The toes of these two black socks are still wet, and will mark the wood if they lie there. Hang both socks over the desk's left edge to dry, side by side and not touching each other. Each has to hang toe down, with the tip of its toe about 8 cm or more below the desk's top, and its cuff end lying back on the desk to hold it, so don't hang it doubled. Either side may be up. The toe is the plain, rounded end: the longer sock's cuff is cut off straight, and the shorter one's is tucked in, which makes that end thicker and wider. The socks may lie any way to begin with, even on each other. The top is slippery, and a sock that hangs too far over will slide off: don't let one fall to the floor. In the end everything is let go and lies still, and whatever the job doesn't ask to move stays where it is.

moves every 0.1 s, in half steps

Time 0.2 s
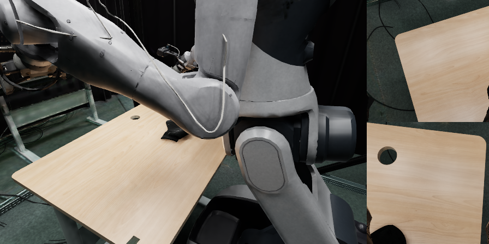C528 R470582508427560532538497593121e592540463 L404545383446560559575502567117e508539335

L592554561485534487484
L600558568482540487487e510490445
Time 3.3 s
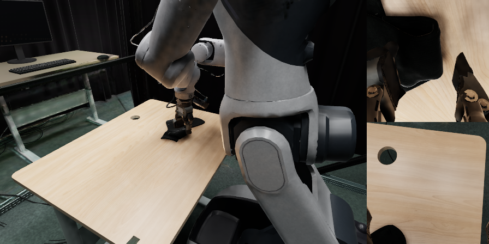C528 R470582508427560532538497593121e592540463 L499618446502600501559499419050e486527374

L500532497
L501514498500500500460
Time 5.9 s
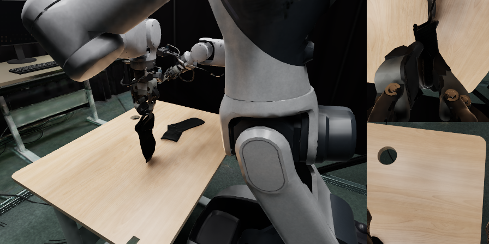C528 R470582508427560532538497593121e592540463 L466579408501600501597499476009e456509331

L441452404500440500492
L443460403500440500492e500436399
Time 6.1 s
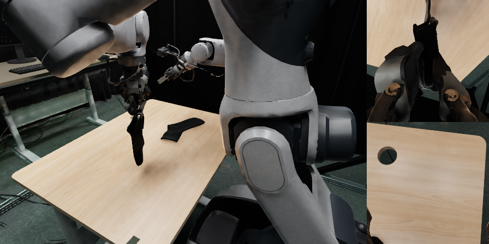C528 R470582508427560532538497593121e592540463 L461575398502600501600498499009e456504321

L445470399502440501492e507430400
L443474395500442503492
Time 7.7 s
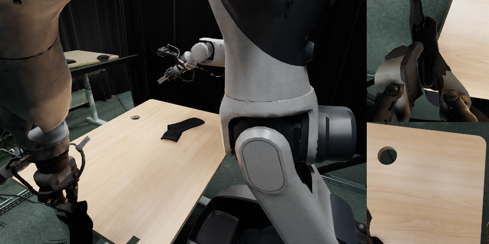C528 R470582508427560532538497593121e592540463 L434603334498600500526500597009e471485290

L530596579
L533580581e500590545
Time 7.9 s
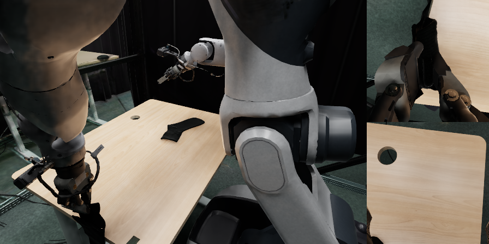C528 R470582508427560532538497593121e592540463 L436610339499600500525500597009e470492293

L531560577e506576539
L531548572
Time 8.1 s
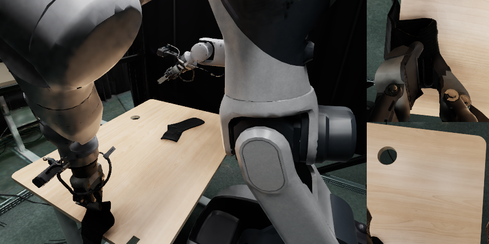C528 R470582508427560532538497593121e592540463 L440618348499600500526500597009e470501298

L522534557
L519528548
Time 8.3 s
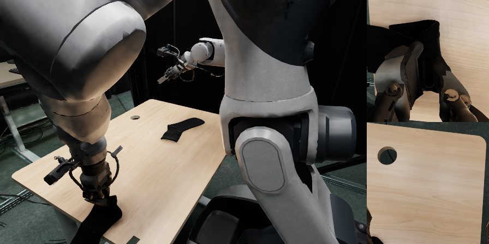C528 R470582508427560532538497593121e592540463 L442621354499600501526500597009e470505301

L509516526
L504506511
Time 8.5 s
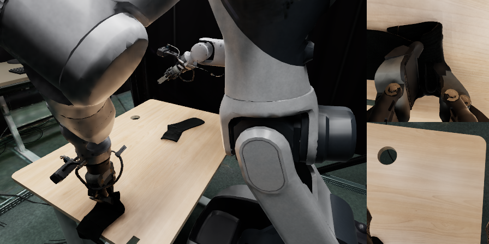C528 R470582508427560532538497593121e592540463 L444622356499600501526499597009e470507303

hold
hold
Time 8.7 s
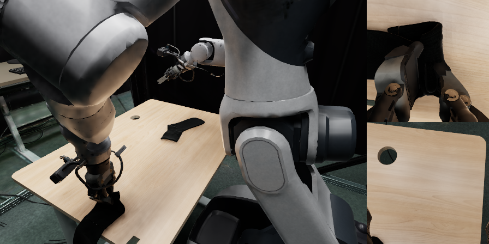C528 R470582508427560532538497593121e592540463 L443622356499600501526499597009e470507303

hold
hold
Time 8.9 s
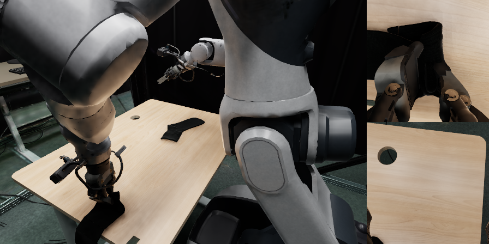C528 R470582508427560532538497593121e592540463 L443622356499600501526499597009e470507303

hold
hold
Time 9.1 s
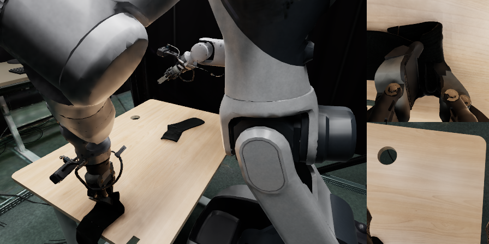C528 R470582508427560532538497593121e592540463 L443622356499600501526500597009e470507303

hold
hold
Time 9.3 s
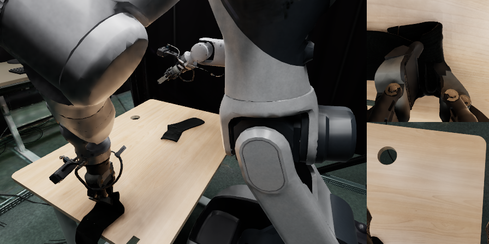C528 R470582508427560532538497593121e592540463 L443622356499600501526500597009e470507303

hold
hold
L499500502500500500514
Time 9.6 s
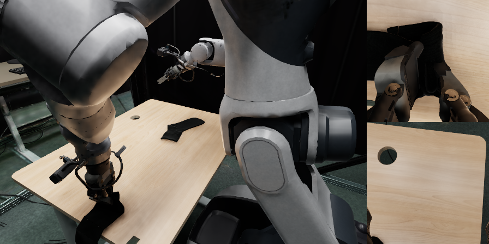C528 R470582508427560532538497593121e592540463 L443622356499600501526500597009e470507303

L499500502500500500509
L500500500500500500506
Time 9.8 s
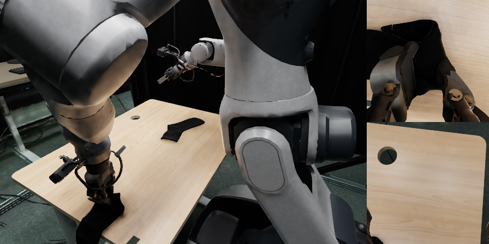C528 R470582508427560532538497593121e592540463 L443622356499600501526500597017e470507303

hold
hold
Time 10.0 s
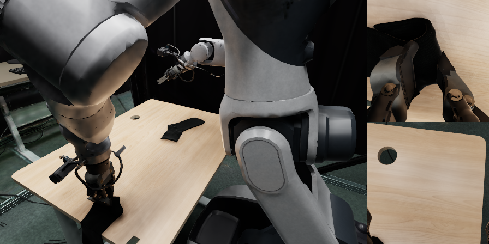C528 R470582508427560532538497593121e592540463 L443622356499600501526500597017e470507303

hold
L506472511500500500516
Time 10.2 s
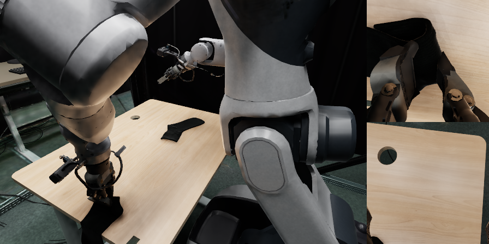C528 R470582508427560532538497593121e592540463 L443622356499600500526500597019e470506302

L510446522500500500516
L522430554503502500528
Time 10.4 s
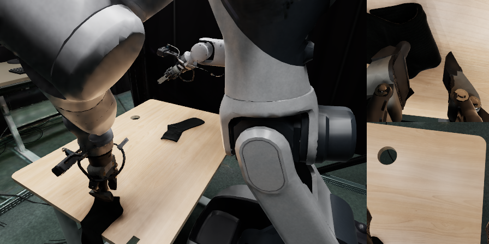C528 R470582508427560532538497593121e592540463 L445616359499600500526501597034e470505301

L530428576504502501519
L541440602506504500511
